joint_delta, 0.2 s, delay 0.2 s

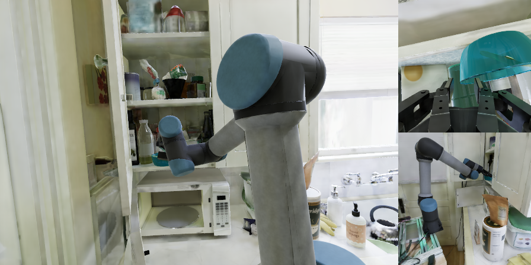R joints -177 -82 113 -180 -116 207, 635 60 414, 79 -39 -46, 52 83 18, 32. Camera -184 412 575, 86 -51 -8, -51 -86 -4

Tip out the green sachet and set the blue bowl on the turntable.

R501514508479497497468
